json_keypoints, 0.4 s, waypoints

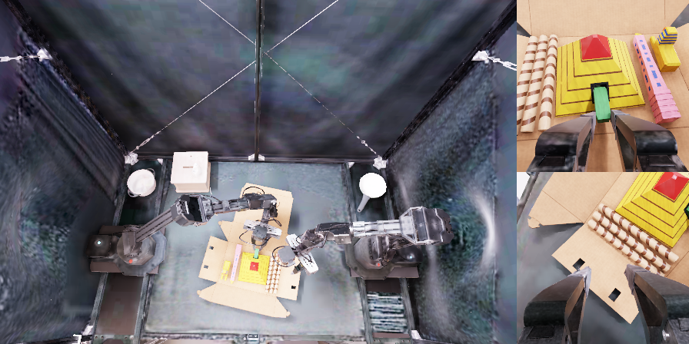R -75 -129 124, -41 41 -82, 86 48 -19, 31. L 9 -9 35, -72 23 -66, 28 96 2, 14. Camera -224 7 1250, 43 -1 -90, 1 -100 2
{"right": {"points": [-26.4, -177.8, 222.1, -97.4, -140.8, 129.1, -53.3, -116.4, 119.4]}, "left": {"points": [95.0, -35.9, 114.2, 13.9, 7.5, 35.3, 4.3, -25.4, 34.5]}}

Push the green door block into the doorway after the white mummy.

{"right": {"points": [-26.4, -177.8, 222.0, -97.7, -141.1, 129.1, -53.0, -116.3, 119.1]}, "left": {"points": [73.3, -34.6, 113.7, -9.6, 2.9, 34.8, -15.4, -16.2, 34.3]}}
